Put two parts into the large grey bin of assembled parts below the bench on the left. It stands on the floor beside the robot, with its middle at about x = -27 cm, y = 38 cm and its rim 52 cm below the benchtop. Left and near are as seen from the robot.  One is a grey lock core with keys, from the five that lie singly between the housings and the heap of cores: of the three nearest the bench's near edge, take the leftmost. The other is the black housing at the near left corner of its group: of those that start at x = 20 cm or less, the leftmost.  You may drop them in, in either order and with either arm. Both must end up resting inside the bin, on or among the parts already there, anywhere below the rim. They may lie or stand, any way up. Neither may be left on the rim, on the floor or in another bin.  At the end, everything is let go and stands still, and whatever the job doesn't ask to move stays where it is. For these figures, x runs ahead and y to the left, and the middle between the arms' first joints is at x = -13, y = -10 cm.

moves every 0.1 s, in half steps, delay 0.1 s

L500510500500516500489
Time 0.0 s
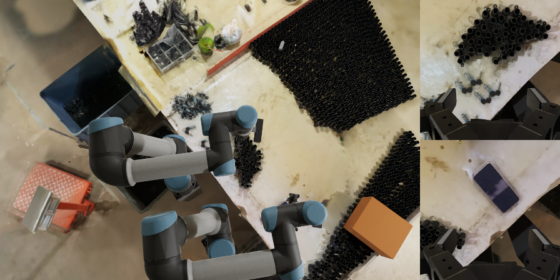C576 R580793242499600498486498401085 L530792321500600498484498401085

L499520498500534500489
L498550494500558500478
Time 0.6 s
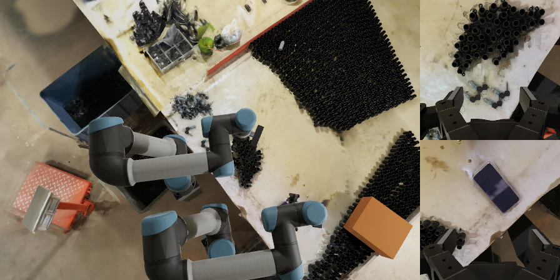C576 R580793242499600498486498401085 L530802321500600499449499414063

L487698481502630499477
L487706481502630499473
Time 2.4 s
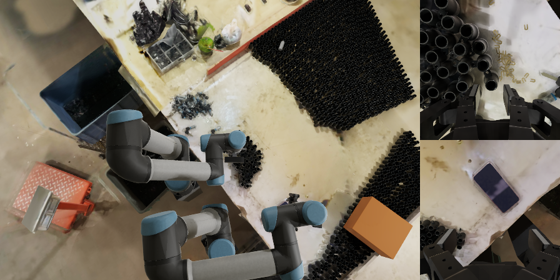C576 R580793242499600498486498401085 L528849316500600500400500502030

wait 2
L500504500
L501510502
L503524501
L503536501
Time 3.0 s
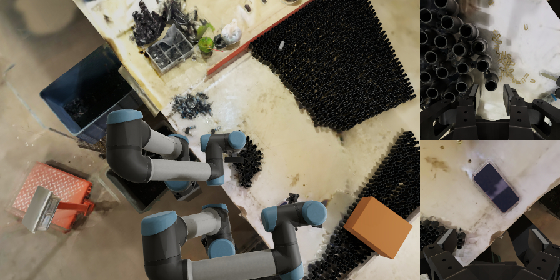C576 R580793242499600498486498401085 L528850316500600500400500502030

L501540502
L501542502
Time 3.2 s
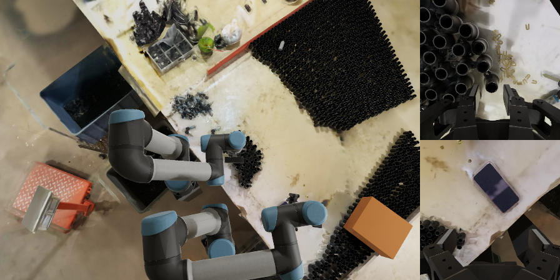C576 R580793242499600498486498401085 L528852316500600500400500502030

L501536502
L501532502
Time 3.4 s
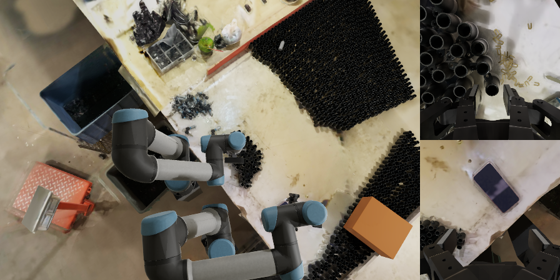C576 R580793242499600498486498401085 L528854316500600500400500502030

L501522502
L499514503
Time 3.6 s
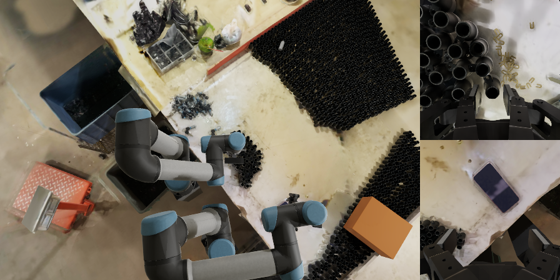C576 R580793242499600498486498401085 L528856316500600500400500502030

L499508503500500500470
L499504503500500500470
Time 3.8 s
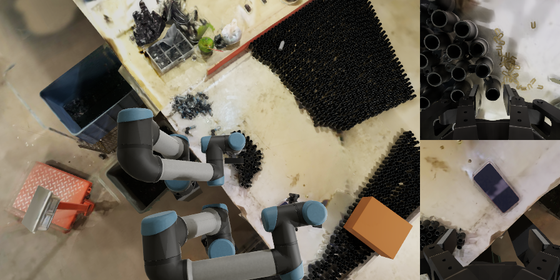C576 R580793242499600498486498401085 L528857316500600500400500502030

L499502503500500500470
hold
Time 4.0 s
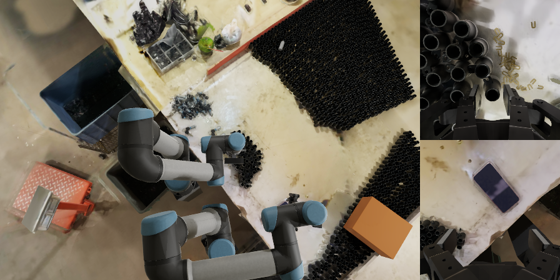C576 R580793242499600498486498401085 L528857316500600500400500502026

L501502502500500500477
L498496501500500500483
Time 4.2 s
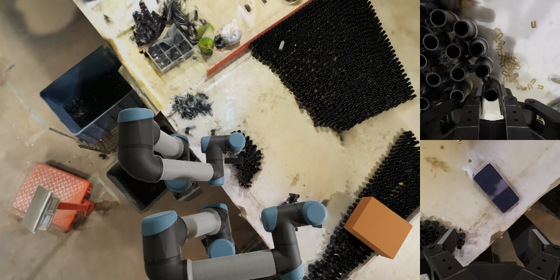C576 R580793242499600498486498401085 L528857316500600500400500502017

L498496501500500500483
L498496501500500500483
hold
